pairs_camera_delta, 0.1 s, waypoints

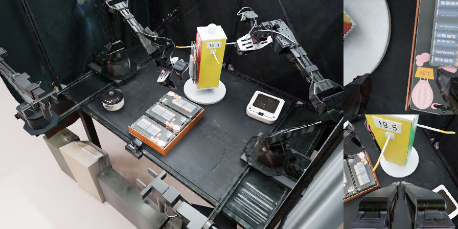R 283 -253 1073, -28 17 95, 89 -32 32, 0. L 30 -153 1268, 53 59 61, -48 80 -36, 55. Camera 963, 0 -69 -73

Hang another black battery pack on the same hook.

R: position x=+0 y=+1 z=+0 rotation rx=-0.3 ry=+0.5 rz=+0.2 | L: position x=+3 y=+29 z=-9 rotation rx=+2.3 ry=-5.0 rz=+13.4 grip=+1
